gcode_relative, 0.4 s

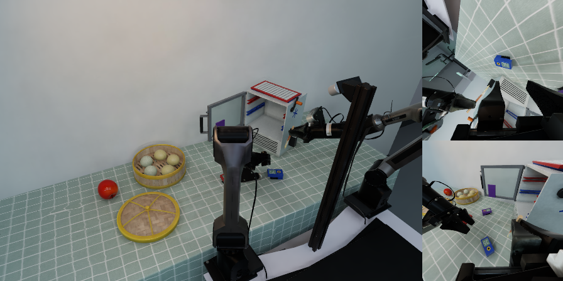R 290 -149 192, 79 51 -34, 54 -84 -1, 6. L 269 7 100, 14 -75 -64, 67 55 -50, 60. Camera -441 580 841, 73 -37 -58, -45 -89 0

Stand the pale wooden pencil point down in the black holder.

T1 G91 G1 X20.0 Y-39.4 Z15.9 A0.5 B-0.6 C-5.3 S0.0
T2 G91 G1 X0.0 Y0.0 Z0.0 A0.0 B0.0 C0.0 S60.4
